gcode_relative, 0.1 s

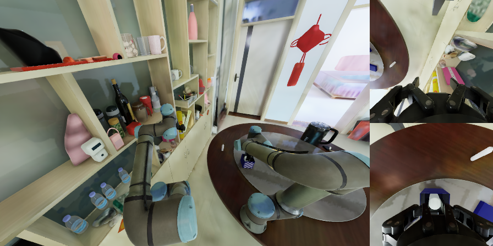R 405 -357 122, 0 0 -100, 100 2 0, 35. L 369 237 422, 48 3 -87, -2 100 2, 88. Camera -338 14 974, 82 17 -55, 16 -98 -8

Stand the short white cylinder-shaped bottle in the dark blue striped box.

T1 G91 G1 X0.0 Y2.8 Z-0.3 A0.0 B0.0 C0.0 S20.6
